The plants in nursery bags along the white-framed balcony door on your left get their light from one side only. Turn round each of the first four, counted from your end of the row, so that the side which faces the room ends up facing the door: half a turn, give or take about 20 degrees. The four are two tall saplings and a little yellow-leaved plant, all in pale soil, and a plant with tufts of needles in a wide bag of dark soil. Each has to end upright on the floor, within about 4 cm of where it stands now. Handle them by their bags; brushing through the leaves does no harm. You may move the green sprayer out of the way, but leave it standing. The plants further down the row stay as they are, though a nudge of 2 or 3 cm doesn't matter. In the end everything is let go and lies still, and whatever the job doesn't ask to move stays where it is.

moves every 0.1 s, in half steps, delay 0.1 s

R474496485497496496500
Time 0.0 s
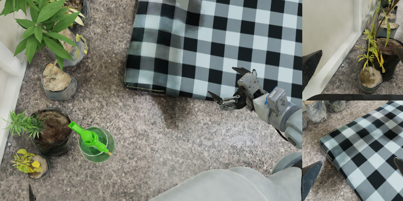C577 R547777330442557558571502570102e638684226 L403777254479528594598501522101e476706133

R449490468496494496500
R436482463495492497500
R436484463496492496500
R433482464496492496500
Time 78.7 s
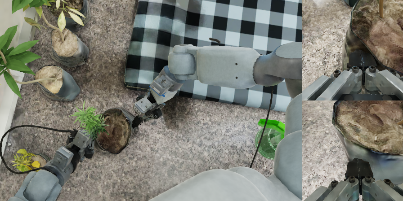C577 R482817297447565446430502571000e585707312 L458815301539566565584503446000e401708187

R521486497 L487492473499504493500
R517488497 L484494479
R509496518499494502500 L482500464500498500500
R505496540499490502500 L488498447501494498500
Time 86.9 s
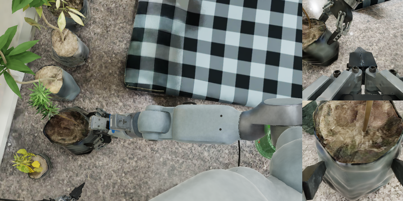C577 R441819297423564503504500600087e579728286 L452789256545553572584500447000e392673160

R465498507
R470498505
R469498504
R468496506
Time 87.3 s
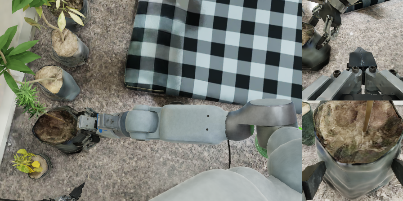C577 R433819298423564503505500600087e572730286 L452789256545553572584500447000e392673160

R473496504
R478498504500502500500
R480496504
R482496504
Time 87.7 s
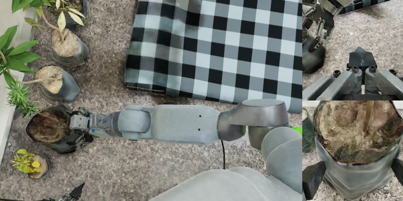C577 R429819298423564504505500600087e568730286 L452789256545553572584500447000e392673160

R482496504
R479496505
R484496505
R491496504
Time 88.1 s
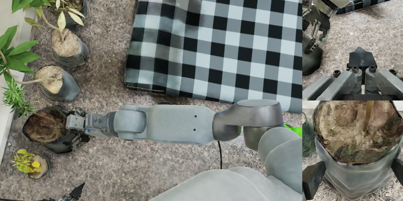C577 R426819298423564504505500600087e565730286 L452789256545553572584500447000e392673160

R496496504
R496496503
R496496503
R496496503
R496496503
R496496503
R496496503
R496496503
R496496503
R496496503
R499498502
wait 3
R520476501 L475508501501496498516
R540454500 L447516503501494498516
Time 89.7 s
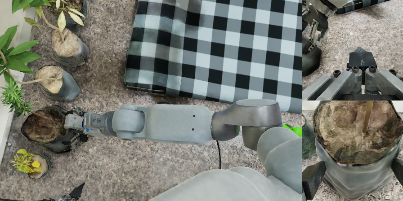C577 R426817299423564504505500600086e566730286 L452789257545553572585500447001e392673160

R547450495 L434524503501494503514
R555460494499492502500 L434522507502494501520
R560464501499486502500 L437524506502492501517
R565472512500486500500 L435524505501492503511
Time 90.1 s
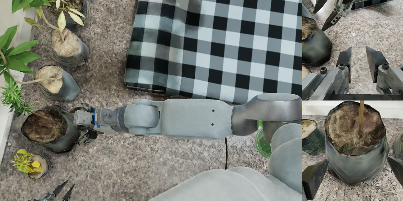C577 R435807300422563502502500600086e577727289 L440793257543552574587499451025e392674160

R562472515499484502500 L437522505500494500520
R564478519499480502500 L434522507502494501518
R567484522501480503500 L434522507502492501512e513524493
R567488522501480503506 L435522505502492501519e516526490
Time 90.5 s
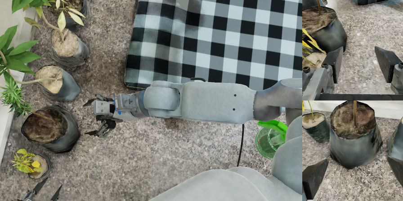C577 R447801304421561492490500599086e589719296 L427797258539551576589499455047e393677161

R571492520500478500506 L431522504502492501517
R570492526500478500500 L434524503500494500512
R571494529500478500500e530472512 L433524505502494501520
R573496528500478500500e526474511 L429522507502492501517
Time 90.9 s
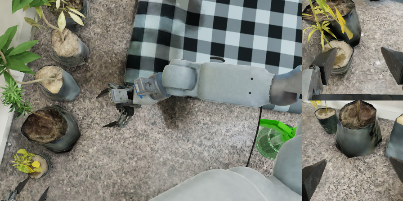C577 R461796308422558476471500596091e596711302 L413801258536550579591499459070e396683160

R569494532499482502500 L433522505499492502512
R571494533500482500505 L460512505e518524491
R572492531498480499505 L485504504e518518487
R571492533498480499500
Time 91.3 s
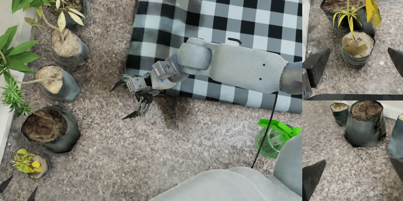C577 R475793313425556463456500590095e600706305 L405804259533550580592500462082e397686160

R571494533500480500500
R572494531500480500500
R567494531498482499500
R545500522498490499500
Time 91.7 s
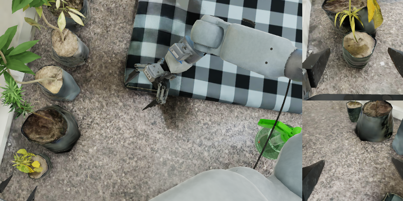C577 R486790318430554453444499583096e600703307 L405804259533550580593500462082e398687159

R536502518498494499505e498500499 Le513510488
R538500510498490499505 Le515512487
R536500513498492499500
R530502512498494499500
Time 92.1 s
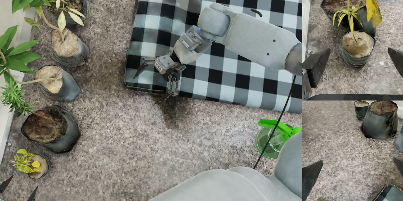C577 R493788321433553447438499578100e599702309 L405804259533550580592500462082e400688158

R524502510499494497500
R521502506
R518502504500496500500
R521504504 Le514510489
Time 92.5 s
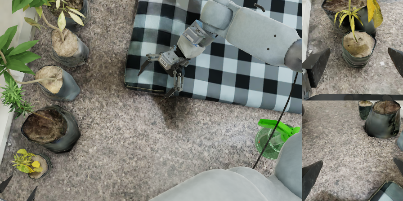C577 R496787323436553445434499575100e599701310 L405804259533550580593500462082e400689157

R520502505499496497500 Le515512487
R520502505e496488513
R513504504e497490510
R514510498
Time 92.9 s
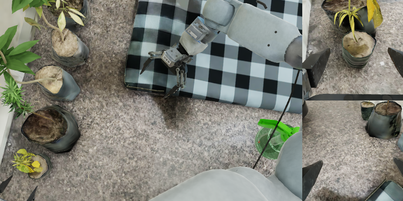C577 R498786324436552443433499574100e598700311 L405804259533550580593500462082e402690156

R510508498
R508508497
R508508497
R509508496
R509508496
R508506497
R508506497
R506506496
R506506496
R508506497
R508506497
R506506496
R506506496
R508506497
R508506497
R506506496
R506506496
R508506497
R508506497
R506506496
R506506496
R506506496
R506506496
R506506496 L507524517
R505504498 L514548534
R505504498 L513538531
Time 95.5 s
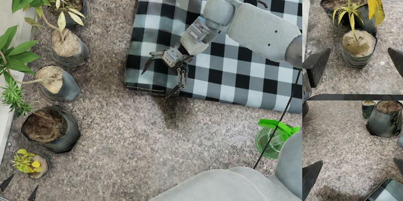C577 R499787324437553443433499574100e598699311 L407809262533550580592500462082e404694158

R503502499 L505530525
L504534527e528548516
L512536530e533552519
L503532530
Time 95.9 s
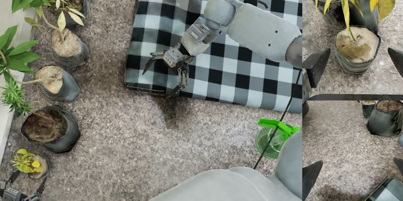C577 R499787324437553443433500574100e598699311 L410815267534550579592499461082e408703161

L499530529
L504526524
L504522518
L503512508500500500460
